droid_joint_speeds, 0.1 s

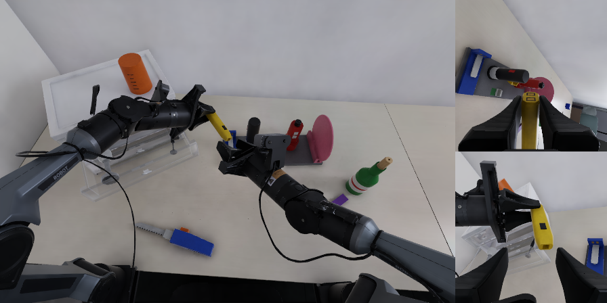R joints 43 77 -42 27 -20 8, 292 5 273, 73 65 -23, 48 -72 -51, 55. L joints -20 89 -66 -58 32 -10, 393 74 268, 56 -64 -53, 25 -48 84, 20. Camera 3 -2 709, 53 3 -85, 7 -100 1

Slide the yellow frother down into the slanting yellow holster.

[-0.05, 0.09, 0.06, -0.19, -0.24, 0.19, 0.43, 0.02, 0.00, 0.00, 0.00, 0.02, -0.13, 1.00]
